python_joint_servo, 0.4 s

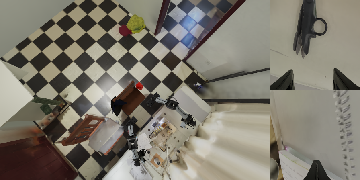R joints -34 121 74 -40 -45 -9, 381 -341 26, 43 56 -71, -22 -69 -69, 0. L joints 7 125 106 -57 -3 85, 480 296 89, 24 8 -97, -95 -20 -25, 48. Camera 7 -146 1779, -16 16 -97, 71 70 0
right.servo_j([-0.587, 2.110, 1.291, -0.690, -0.788, -0.163])
right.gripper.move(0.000)
left.servo_j([0.117, 2.184, 1.859, -0.991, -0.050, 1.479])
left.gripper.move(0.048)

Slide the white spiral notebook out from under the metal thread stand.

right.servo_j([-0.698, 1.948, 1.038, -0.711, -0.751, -0.320])
left.servo_j([0.059, 1.904, 1.685, -0.927, -0.092, 1.084])
left.gripper.move(0.049)
